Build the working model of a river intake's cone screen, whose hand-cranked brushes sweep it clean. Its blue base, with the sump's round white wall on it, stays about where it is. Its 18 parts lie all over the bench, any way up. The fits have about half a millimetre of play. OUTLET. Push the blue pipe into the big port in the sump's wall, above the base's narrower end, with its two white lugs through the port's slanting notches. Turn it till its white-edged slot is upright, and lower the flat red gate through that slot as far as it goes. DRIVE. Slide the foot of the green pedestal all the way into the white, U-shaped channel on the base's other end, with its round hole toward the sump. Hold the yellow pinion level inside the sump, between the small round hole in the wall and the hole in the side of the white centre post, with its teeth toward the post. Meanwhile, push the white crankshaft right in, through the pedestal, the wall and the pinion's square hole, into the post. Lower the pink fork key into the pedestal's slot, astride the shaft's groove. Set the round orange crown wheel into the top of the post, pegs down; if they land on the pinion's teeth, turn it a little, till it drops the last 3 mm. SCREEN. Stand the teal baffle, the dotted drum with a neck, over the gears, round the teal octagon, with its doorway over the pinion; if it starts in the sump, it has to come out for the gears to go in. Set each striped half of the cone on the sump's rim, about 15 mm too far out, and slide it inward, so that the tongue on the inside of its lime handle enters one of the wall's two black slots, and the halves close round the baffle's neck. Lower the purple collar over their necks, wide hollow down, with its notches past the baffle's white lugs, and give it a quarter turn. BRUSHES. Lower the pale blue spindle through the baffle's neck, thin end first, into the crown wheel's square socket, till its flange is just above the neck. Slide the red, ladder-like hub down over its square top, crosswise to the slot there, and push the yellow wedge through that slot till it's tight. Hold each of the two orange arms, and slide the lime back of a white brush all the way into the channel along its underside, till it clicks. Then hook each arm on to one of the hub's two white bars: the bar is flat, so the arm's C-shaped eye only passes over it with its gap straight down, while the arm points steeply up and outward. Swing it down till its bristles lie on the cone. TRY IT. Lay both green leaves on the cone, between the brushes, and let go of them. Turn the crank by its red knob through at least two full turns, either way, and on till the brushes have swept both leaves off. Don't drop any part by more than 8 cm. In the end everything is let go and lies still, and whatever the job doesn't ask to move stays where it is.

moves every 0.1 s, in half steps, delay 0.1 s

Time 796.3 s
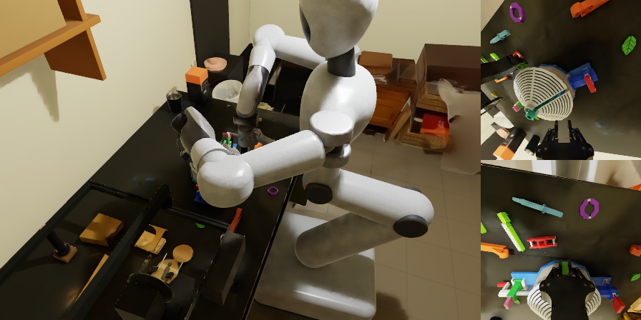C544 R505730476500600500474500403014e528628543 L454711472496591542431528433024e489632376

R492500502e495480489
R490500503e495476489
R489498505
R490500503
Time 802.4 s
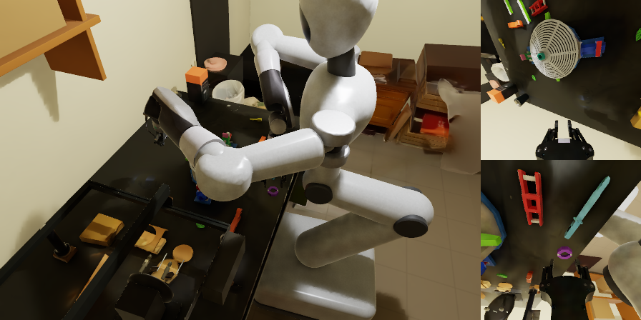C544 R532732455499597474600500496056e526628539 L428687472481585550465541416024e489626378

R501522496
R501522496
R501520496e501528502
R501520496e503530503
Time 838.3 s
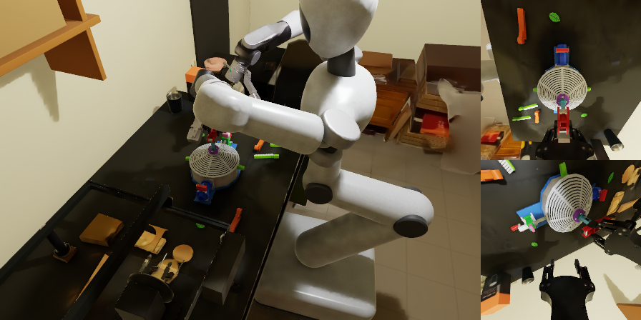C544 R473683516448584481457456421053e569616577 L474692488507597525404500526027e490601401

L495502497
L496504499
L500506500
L500508500
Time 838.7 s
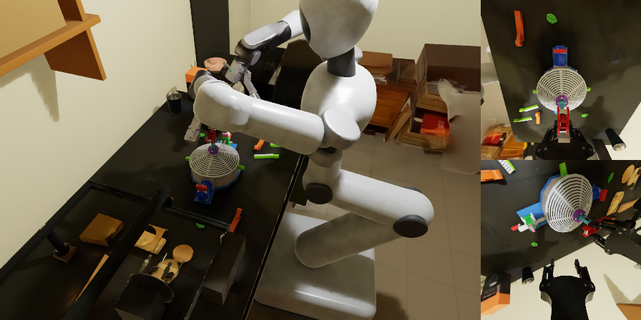C544 R473683516448584481457456421053e569616577 L474693487507597525404500529027e490601401

L501510502
L501506502
L500506500
L500506500
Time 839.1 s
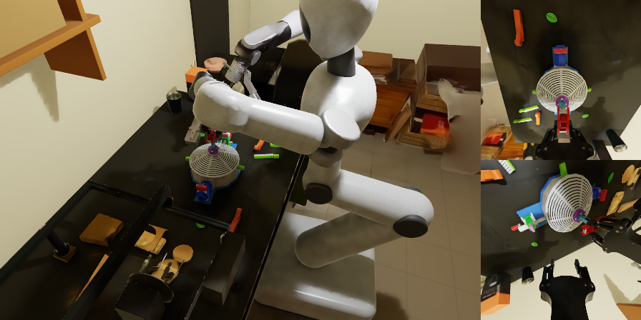C544 R473683516448584481457456421053e569616577 L474694488507597525404500529027e490601401

L500508500
L500510500
L500510500
L500506500
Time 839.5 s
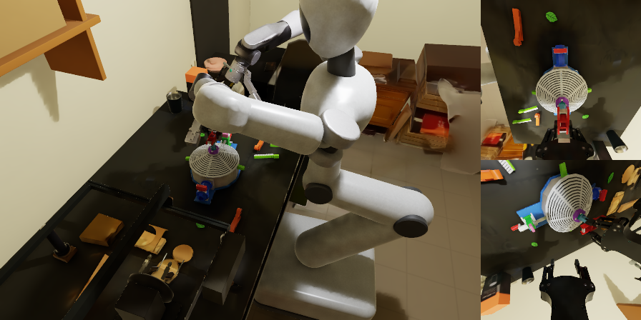C544 R473683516448584481457456421053e569616577 L474695488507597525404500529027e489602402

L500506500
L500506500
L500508500
L500508500
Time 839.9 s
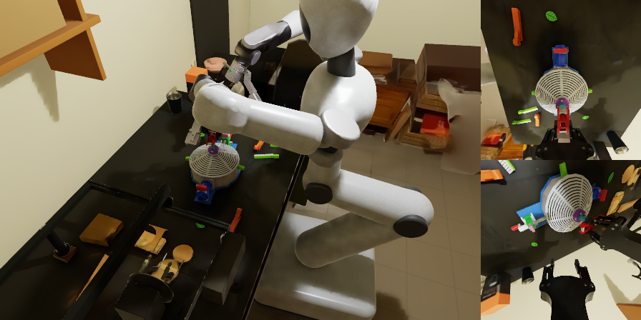C544 R473683516448584481457456421053e569616577 L474696487507597525404500529027e489603402

L500510500
L500506500
L500506500
L498508501
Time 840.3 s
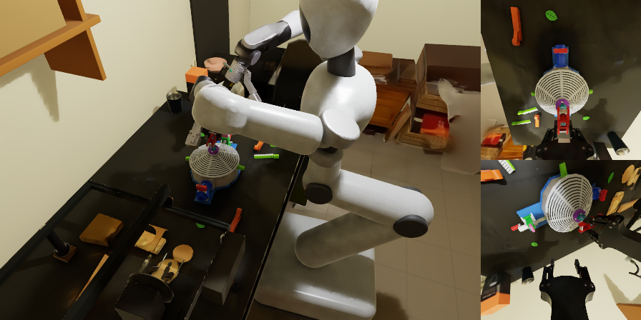C544 R473683516448584481457456421053e569616577 L474698487507597525404500529027e489603402

L500510500
L500508500
L500508500
L500506500
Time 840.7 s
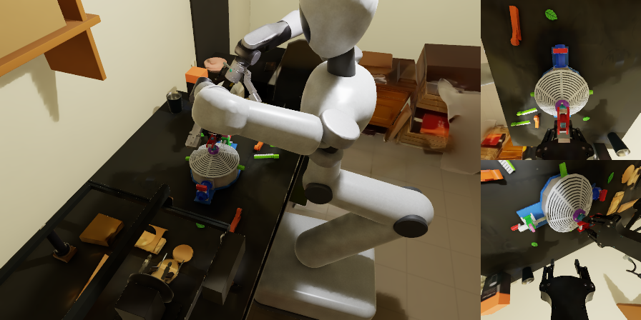C544 R473683516448584481457456421053e569616577 L474699487507597525404500529027e489604402

L500506500
L500508500
L500510500
L500508500
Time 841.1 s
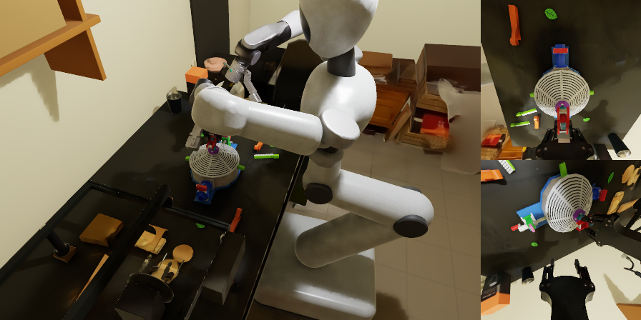C544 R473683516448584481457456421053e569616577 L474700487507597525404500529027e489605402

L500508500
L498506501
L498506501
L500508500
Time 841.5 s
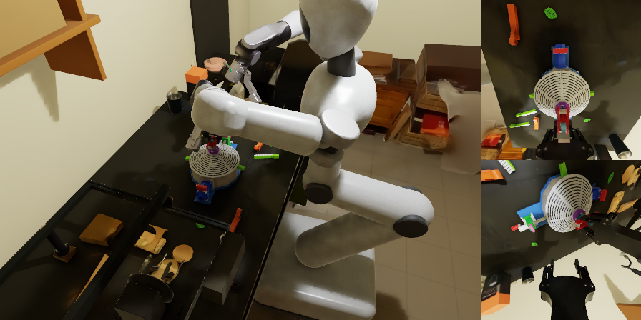C544 R473683516448584481457456421053e569616577 L474701487507597525404500529027e488605402

L500508500
L500508500
L500510500
L498506501
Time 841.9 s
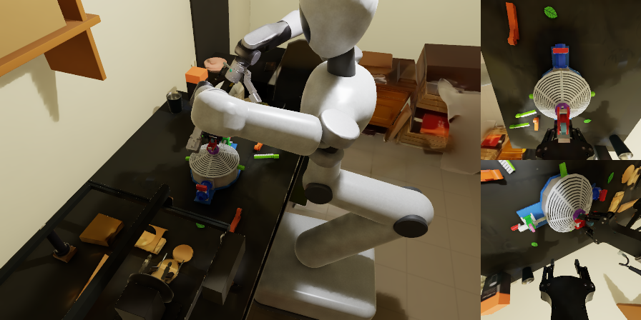C544 R473683516448584481457456421053e569616577 L474703487507597525404500529027e488606402

L498506501
L500508500
L500508500
L500508500
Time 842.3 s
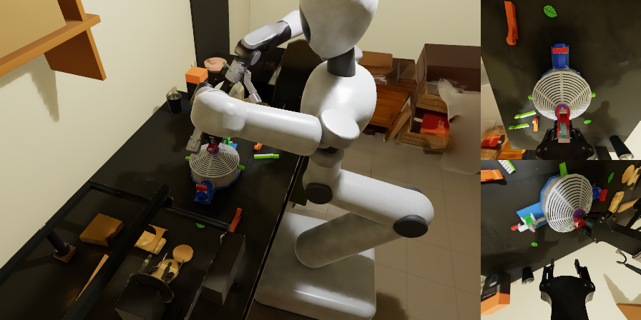C544 R473683516448584481457456421053e569616577 L474704487507597525404500529027e488607403

L500510500
L498506501
L500504500
L500506500
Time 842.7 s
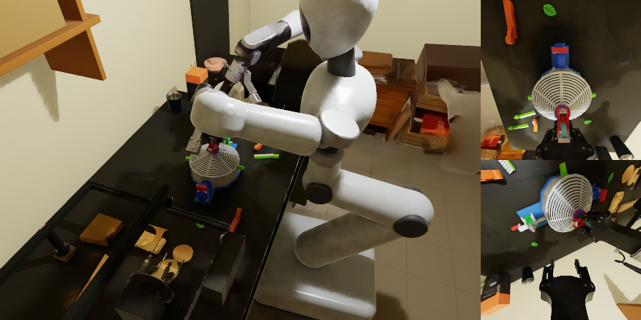C544 R473683516448584481457456421053e569616577 L474704488507596525404500529027e488607403

L500506500
L499506498
L501506498
L501506498
L501506498
L499506498
L499502498500500500514
L500500500500500500511
L500500500500500500509
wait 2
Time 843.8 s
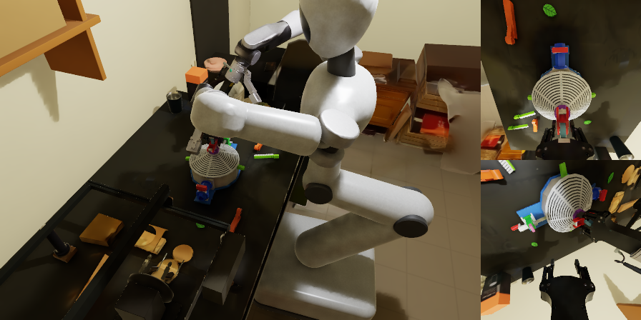C544 R473683516448584481457456421053e569616577 L473704488507597525404500529037e488607403

hold
R512510513503498497474 L499486496
R524520526505496496474 L498474494
R542536544508494493483 L495460491
R554548555509490489500 L495452489
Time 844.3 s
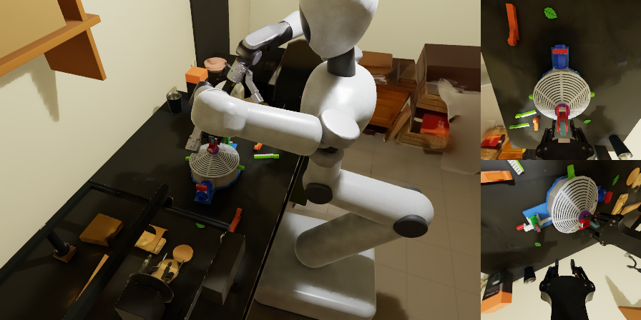C544 R477686520450585483459459419030e573618578 L473701487508597525404500529037e488605402

R566558568511488486500 L495434489503502503500
R573562576512488486500e567538516 L495420491504506505500
R575564578512490486500e569542513 L500410508511516516500
R577566575511490486500 L508408527516524525500
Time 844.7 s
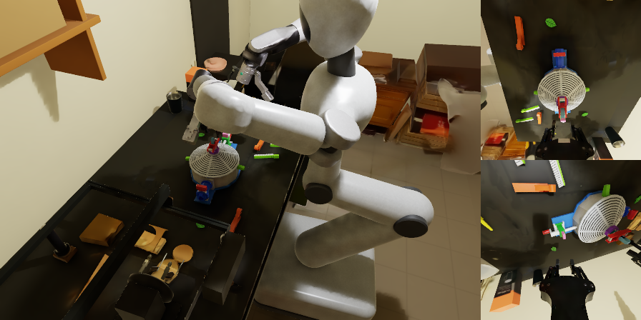C544 R490698534460591487464471411028e584623581 L473688485506596527405497532037e491598397

R577566575511488486500 L517402535519530528500
R577566575512488486500 L518398540521534529500
R575564578512490486500 L515408537520530525500e517478472
R577566577512490484500 L514422531517524522500e512486476
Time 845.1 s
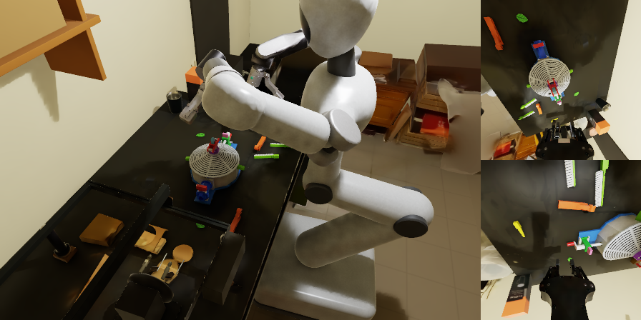C544 R505711550469595493471483406028e596628581 L476669492495592540417474550037e496590392

R577566577512490484500 L513444521513516515500
R575564576511488486500 L508460514508512512500
R568556567509490489500 L502480508504506507500
R561550557509494489500 L501492502
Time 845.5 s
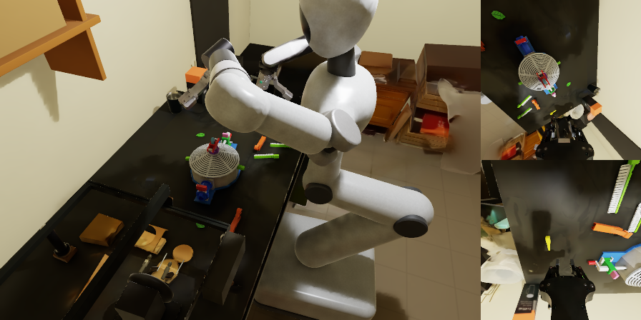C544 R519723566478598499479495402028e605630581 L478659496491588547426462556037e498588389

R543536539506496492500
R531524526504496493500
R516512512
R505506503
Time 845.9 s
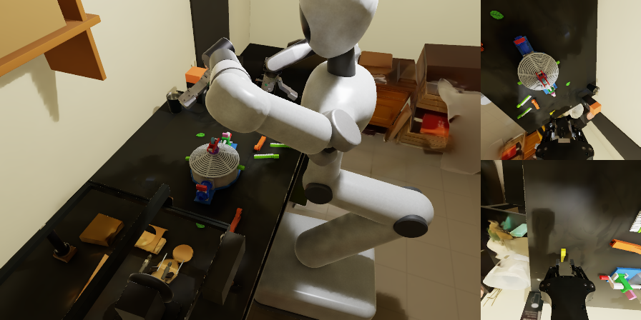C544 R527730574484599503482500402028e608631580 L478658496490587548427461556037e498588389

hold
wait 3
R499508498
R498514499499500502500
R498518501
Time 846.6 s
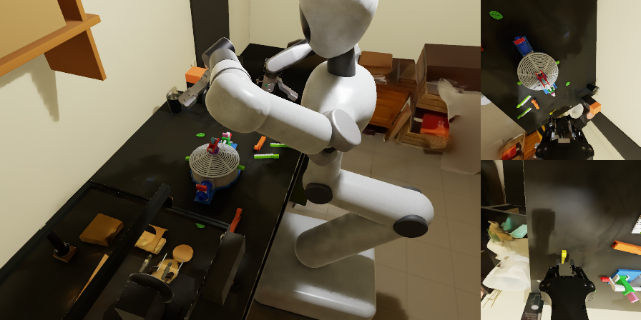C544 R527731574484599503482500402028e608631580 L478658497490587548427461556037e498588389

R500520500
R500520500498502501500
R498520501
R498520501
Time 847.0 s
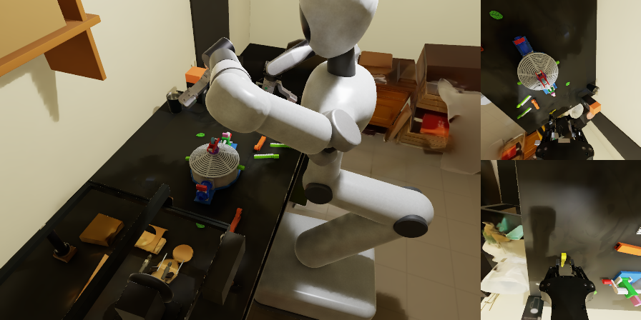C544 R527735574482598502481499402028e606631580 L478658497490587548427461556037e498588389

R498520499
R498520501
R498518501
R499518498
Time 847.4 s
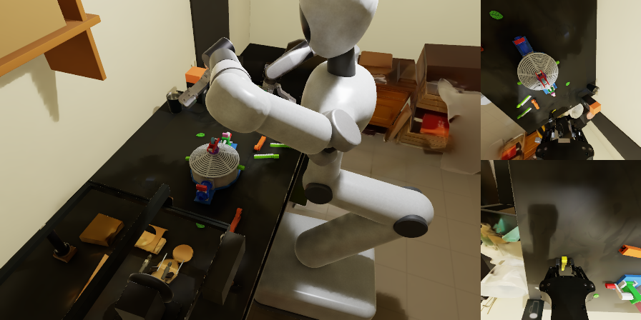C544 R526739574482598502481499402028e603631581 L478658497490587548427461556037e498588389

R498520499
R500512500
hold
hold
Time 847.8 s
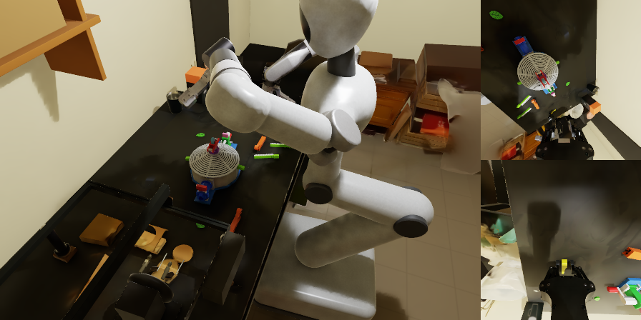C544 R525741574482598502481499402027e601631581 L478658497490587548427461556037e498588389

hold
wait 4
R502502499500500500473
R502502499500500500473
R502502499500500500485
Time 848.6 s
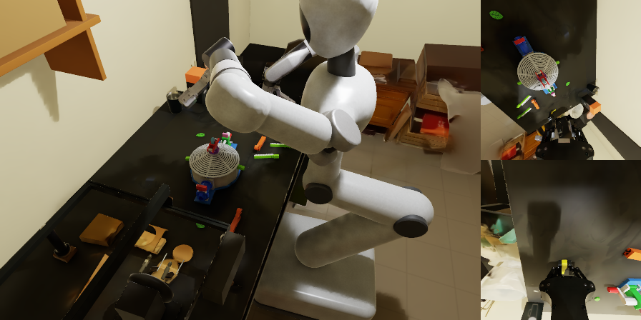C544 R526741574482598502481499402014e601631581 L478658497490587548427461556037e498588389

R500500500500500500489
R500500500500500500489
R502500499500500500489
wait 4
R500480500
R500460500
R491436497497500503490
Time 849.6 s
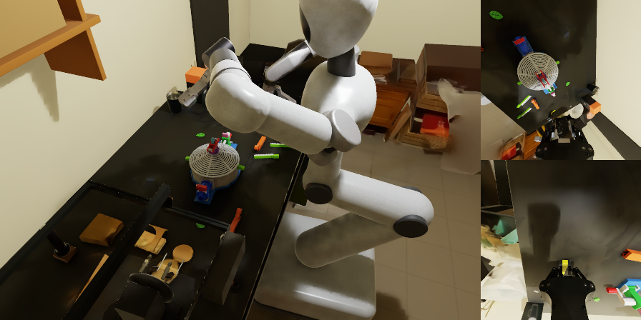C544 R527740574484599502482499402012e603631581 L478658497490587548427461556037e498588389

R489424493
R482430474488502508490
R478442452478504511490
R473454424468504512490
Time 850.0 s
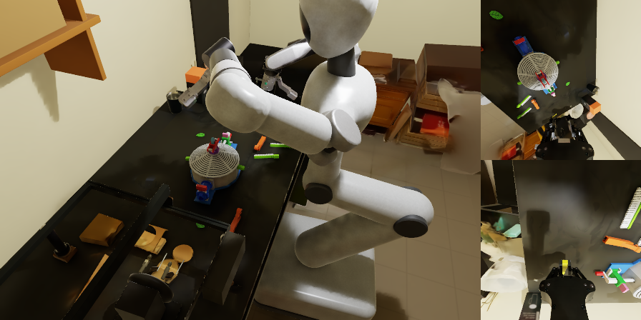C544 R526727569481598495481492402012e609631580 L478658497490587548427461556037e498588389

R469460403458504514490
R466462391455506516490
R467464389452506514490
R470466386450504515490
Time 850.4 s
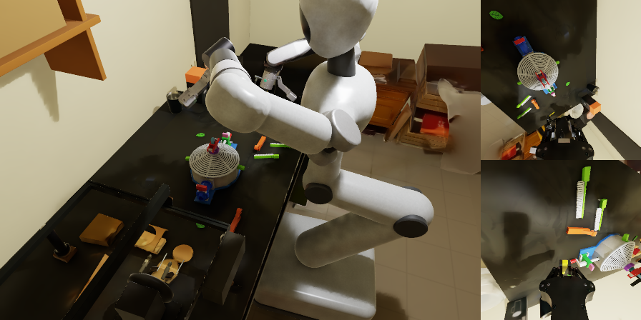C544 R519719548471590466480460411012e611631579 L478658497490587548427461556037e498588389

R472470385452504514490
R474470383451504512490
R475470382451504512490
R475472382451504512490
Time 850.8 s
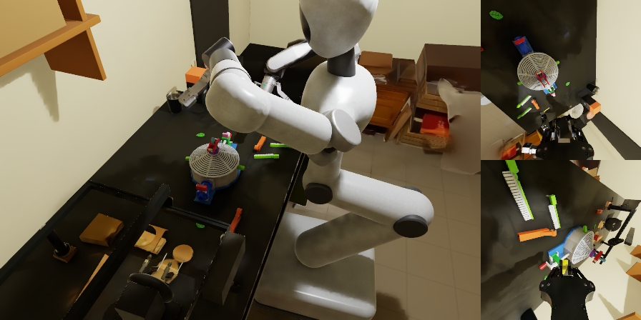C544 R512711524460568438483428432012e607631580 L478658497490587548427461556037e498588389

R477472380450504513490
R477472380450504513490e449540505
R479474379451502510490e444556500
R478474375445504512490e432568495
